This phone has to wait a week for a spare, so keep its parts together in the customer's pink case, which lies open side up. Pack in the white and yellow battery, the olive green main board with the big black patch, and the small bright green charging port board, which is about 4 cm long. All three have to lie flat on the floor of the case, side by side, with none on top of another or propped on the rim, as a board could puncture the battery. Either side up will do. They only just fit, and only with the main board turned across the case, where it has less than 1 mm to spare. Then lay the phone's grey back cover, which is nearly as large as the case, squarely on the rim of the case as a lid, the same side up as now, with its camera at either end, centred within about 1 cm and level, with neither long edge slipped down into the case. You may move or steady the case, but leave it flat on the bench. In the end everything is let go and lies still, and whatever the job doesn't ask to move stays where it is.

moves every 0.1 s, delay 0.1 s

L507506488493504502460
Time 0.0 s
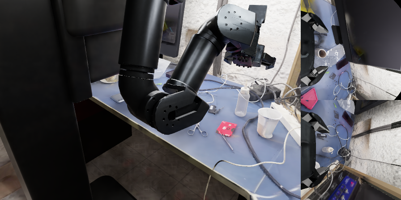C530 R589571432541559569587497451107e505566359 L473572546572557539549498413107e391564466

L514513475487508505460
L519512472488510506460
L519512471489510505478
L514509478492508504490
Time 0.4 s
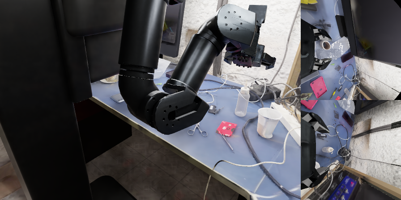C530 R589571432541559569587497451107e505566359 L477577536571567521540486409062e392564474

L512509478494508504500
L511513474494508507500
L510514474494508508500e483478544
L509514472495509509500e489479543
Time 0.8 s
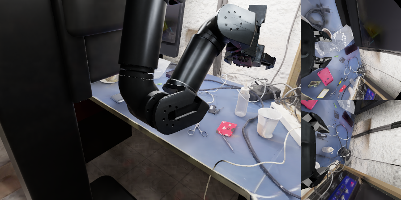C530 R589571432541559569587497451107e505566359 L483582525569572507530480407056e390561483

L510515467496510510500e497483539
L511516467497510510500e506489532
L507510481499507505500
L507510481500506505500
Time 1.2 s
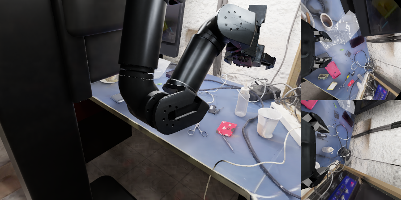C530 R589571432541559569587497451107e505566359 L487587513561579495521478405056e390556496

L508513473501508507500
L512514467500510507500e517497520
L507509479500506505500e508492519
L505510480501506506500
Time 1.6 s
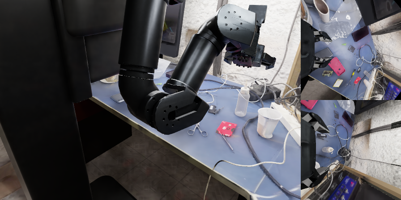C530 R589571432541559569587497451107e505566359 L491592503553584490513480403056e395556502

L506513474503507508500
L510514466503509508500
L507509477501506505500e513491520
L506509477502506505500e513488522
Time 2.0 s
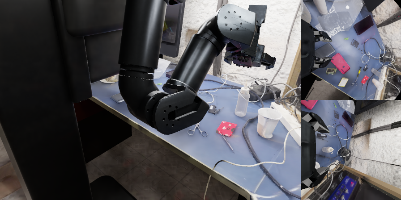C530 R589571432541559569587497451107e505566359 L493596494543589489507485401056e402556505

L503514475506507508500
L505516466504509509500
L504509479502506506500e522494513
L504509479502505506500e523492515
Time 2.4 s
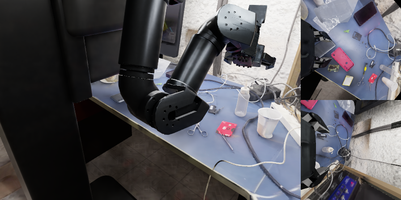C530 R589571432541559569587497451107e505566359 L495601482533594490499489401056e412555511

L502513476505507508500
L503516466505509509500
L503516466505508509500
L501516466504508510500e541496502
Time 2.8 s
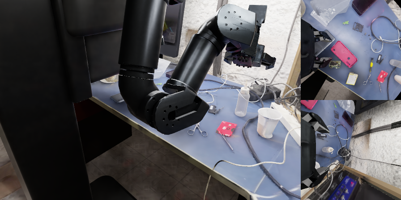C530 R589571432541559569587497451107e505566359 L496606474523597493492495400056e422554514

L500515469504507509500e540492504
L500509484504505505500
L497509485503505505500
L496510485502504505500
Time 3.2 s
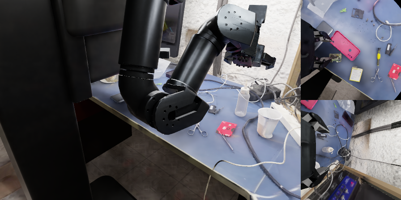C530 R589571432541559569587497451107e505566359 L496612461510599497484499401056e437553513

L496509484501504504500e521491504
L497507489502503504500e521487508
L498505495503503502500
L498504494501502502500
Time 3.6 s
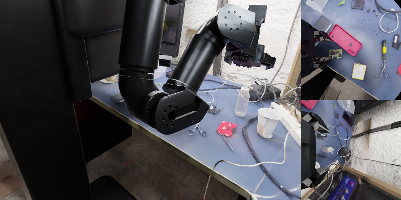C530 R589571432541559569587497451107e505566359 L495615456505600498480499402056e443552513

L498504495501502502500e514490505
L498503495e517486508
L499502499502502501500
L499503497
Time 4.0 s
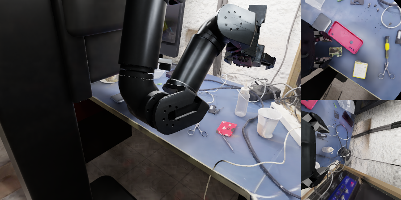C530 R589571432541559569587497451107e505566359 L494616453502600499478499403056e448548515

L499503496501501502500
L499503497e516486505
L500501498e513486507
L501499504
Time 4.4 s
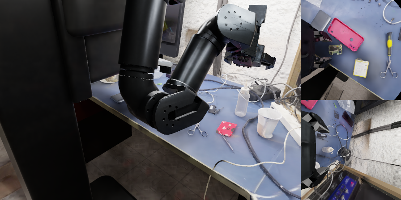C530 R589571432541559569587497451107e505566359 L494617451500600499477499403056e452546515

hold
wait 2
L500513497500496500500
L500526494500491500500
L497520494500493501500
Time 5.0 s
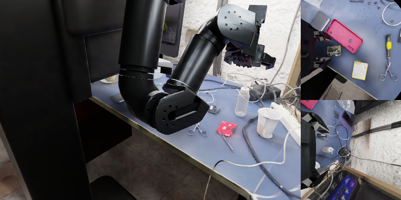C530 R589571432541559569587497451107e505566359 L495620452501600501481501402056e453546515

L496513496e503499499
L499513499e506496501
L500511503
L500508502
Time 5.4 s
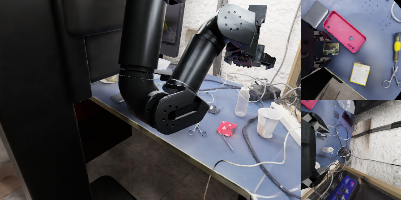C530 R589571432541559569587497451107e505566359 L494626450500600500484500401056e453547514

L500505501
L499503500
L499502499499500500484
L499502499499500500484
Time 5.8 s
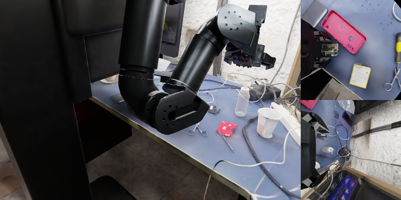C530 R589571432541559569587497451107e505566359 L494628450501600500484500401053e453547513

L499501500500500501489
L499501500500500501494
L499501500500500500494
L499501500500500500494
